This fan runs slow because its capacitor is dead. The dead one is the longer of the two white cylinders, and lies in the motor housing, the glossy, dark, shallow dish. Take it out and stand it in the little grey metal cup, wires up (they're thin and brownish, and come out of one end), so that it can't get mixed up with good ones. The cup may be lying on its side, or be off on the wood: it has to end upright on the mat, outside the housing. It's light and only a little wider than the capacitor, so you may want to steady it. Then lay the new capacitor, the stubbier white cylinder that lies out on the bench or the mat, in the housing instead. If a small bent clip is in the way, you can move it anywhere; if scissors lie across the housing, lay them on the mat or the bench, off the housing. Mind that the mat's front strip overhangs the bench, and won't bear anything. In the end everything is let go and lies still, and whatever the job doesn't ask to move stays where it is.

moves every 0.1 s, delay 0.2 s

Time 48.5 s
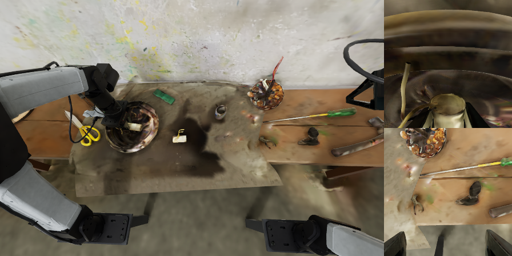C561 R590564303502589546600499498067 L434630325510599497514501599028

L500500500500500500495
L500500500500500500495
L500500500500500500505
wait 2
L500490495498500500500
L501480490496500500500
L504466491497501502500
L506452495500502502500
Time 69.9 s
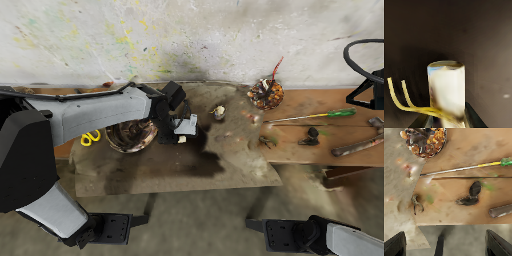C561 R590564303502589546600499498067 L481634311516599499503499400026

L489457494497500502500
L482454498499501501500
L475458501500503500500
L459471506501505500500
L448481509501507499500
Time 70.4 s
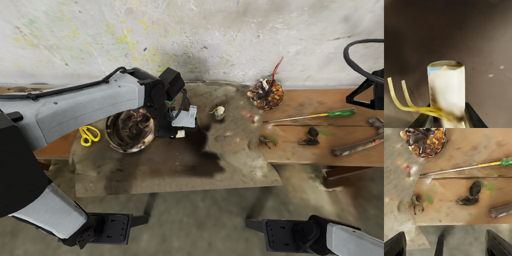C561 R590564303502589546600499498067 L480622312515599499504498400026

L437489512500507499500
L431495511500508499500
L431501508499508499500
L434504506498508499500
L448511507500507498500
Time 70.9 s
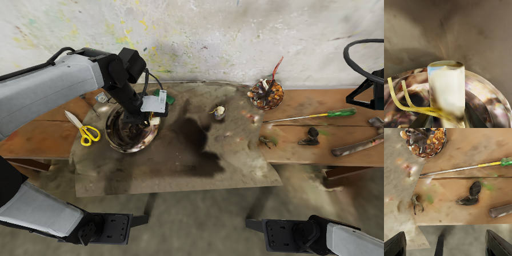C561 R590564303502589546600499498067 L456615321515599502505502400026

L460518509501506498500
L478531507501504498500
L489543506501503497500
L498542499498502497500
L501534495496502497500
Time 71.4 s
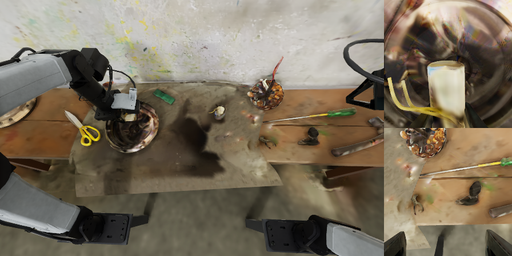C561 R590564303502589546600499498067 L435618326514599504504504400026

L502522497497501498500
L503516496498501498500
L503515493497501498500
L503514491496501498500
L502512492496501498500
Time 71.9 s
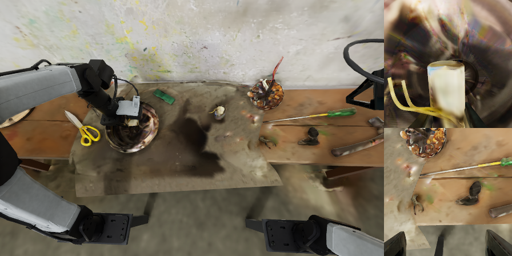C561 R590564303502589546600499498067 L434626326514599503504503400026

L503512492496501498500
L503511492496501498500
L503511492496501498500
L503512492496501498500
L502510493497501498500
L502506496
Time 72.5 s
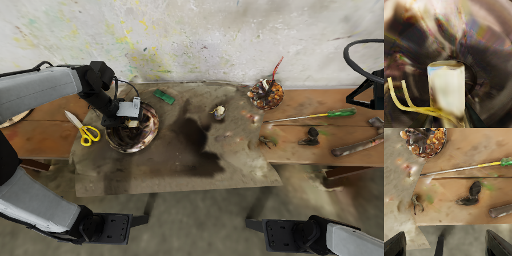C561 R590564303502589546600499498067 L434628325515599502504501400026

hold
hold
hold
hold
hold
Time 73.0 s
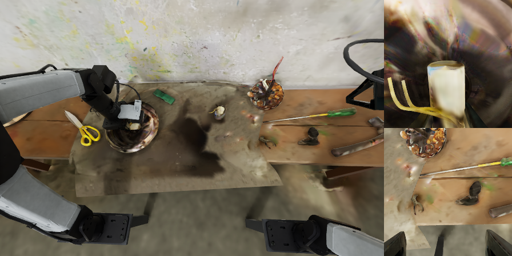C561 R590564303502589546600499498067 L435630324516599500503500400026

hold
L499500500499500500514
L499500500500500500513
L500500500500500500509
hold
hold
